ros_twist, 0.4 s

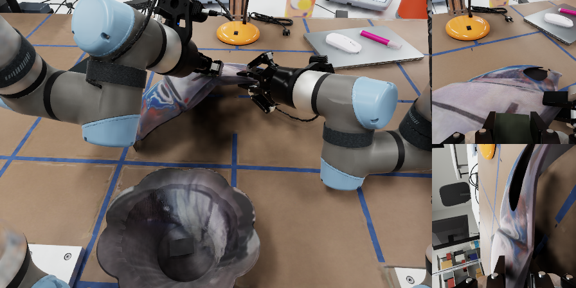R 507 -14 87, 67 66 -34, -33 -15 -93, 22. L 494 60 120, 68 -40 -62, -45 -89 8, 38. Camera -68 11 481, 68 5 -73, 6 -100 -1

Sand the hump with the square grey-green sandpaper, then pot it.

right_twist: {linear: {x: -0.002, y: -0.002, z: -0.005}, angular: {x: -0.01, y: 0.02, z: 0.00}}
right_gripper: {position: 0.000}
left_twist: {linear: {x: -0.009, y: -0.006, z: 0.000}, angular: {x: 0.04, y: -0.03, z: 0.00}}
left_gripper: {position: 0.000}
